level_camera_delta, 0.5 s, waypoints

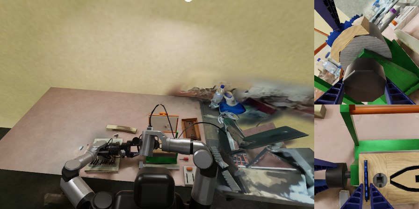R -19 889 482, 3 87 49, 100 -2 -2, 12. L -85 972 497, 100 -1 -1, 0 76 -65, 54. Camera 1077, 2 71 70, 100 -3 0

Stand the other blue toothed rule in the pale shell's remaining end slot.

R499473499501500500500 L500500500500500500475
